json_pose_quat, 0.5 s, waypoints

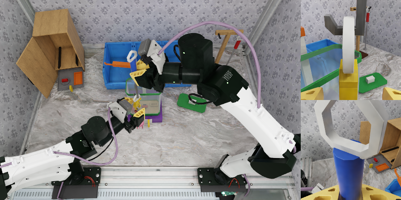R 203 39 471, 23 93 -27, 97 -24 2, 16. L 205 44 265, 72 -69 -3, -69 -72 0, 51. Camera -153 -5 943, 49 0 -87, 0 -100 0
{"right": {"position": [0.203, 0.039, 0.471], "rotation": [0.366, -0.622, -0.498, -0.481], "gripper": 0.016}, "left": {"position": [0.205, 0.044, 0.265], "rotation": [0.262, 0.665, -0.268, 0.646], "gripper": 0.051}}

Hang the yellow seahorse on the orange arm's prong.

{"right": {"rotation": [0.366, -0.621, -0.498, -0.481], "gripper": 0.000}, "left": {"position": [0.207, 0.047, 0.281], "rotation": [0.264, 0.651, -0.257, 0.664], "gripper": 0.052}}
